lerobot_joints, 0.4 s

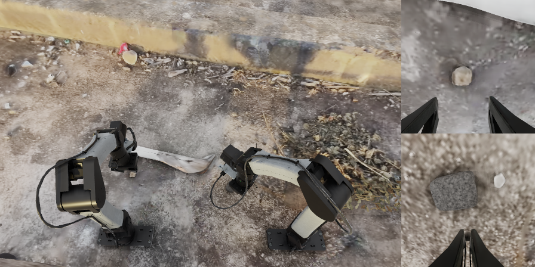R joints 45 94 53 -50 0 -5, 184 -126 35, 0 0 -100, 77 -64 0, 8. L joints 6 89 55 -56 0 6, 248 337 59, -1 -1 -100, 0 -100 1, 52. Camera -166 5 941, 56 4 -83, 3 -100 -3
{"right_j1.pos": 45.2, "right_j2.pos": 93.9, "right_j3.pos": 53.1, "right_j4.pos": -49.6, "right_j5.pos": 0.2, "right_j6.pos": -4.9, "right_grip.pos": 8, "left_j1.pos": 6.5, "left_j2.pos": 89.3, "left_j3.pos": 54.8, "left_j4.pos": -56.1, "left_j5.pos": 0.3, "left_j6.pos": 6.5, "left_grip.pos": 53}

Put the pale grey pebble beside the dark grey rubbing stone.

{"right_j1.pos": 45.0, "right_j2.pos": 94.8, "right_j3.pos": 51.2, "right_j4.pos": -47.2, "right_j5.pos": 0.0, "right_j6.pos": -4.9, "right_grip.pos": 0, "left_j1.pos": 6.8, "left_j2.pos": 93.4, "left_j3.pos": 51.6, "left_j4.pos": -48.9, "left_j5.pos": 0.3, "left_j6.pos": 6.8, "left_grip.pos": 52}
